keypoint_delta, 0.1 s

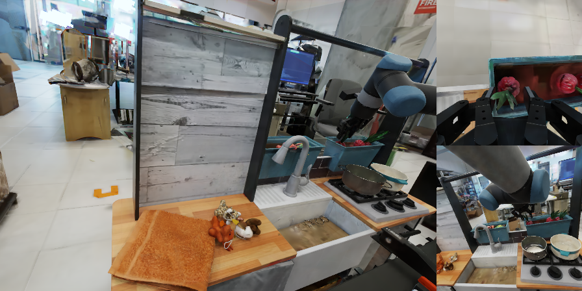R 528 190 778, 8 90 43, 92 -23 31, 40. Camera 504, 6 37 93, 99 -15 0

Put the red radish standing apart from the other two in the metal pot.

R501507501504499501496502498
